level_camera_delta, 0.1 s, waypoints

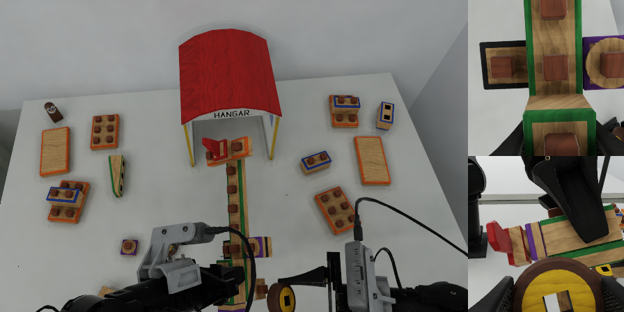R 80 580 92, -98 20 9, 8 -7 99, 51. L -7 583 128, 68 63 38, 72 -68 -15, 31. Camera 772, 0 86 51, 100 0 0

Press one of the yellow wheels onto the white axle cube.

R497501514501507496460 L500501500500500500469
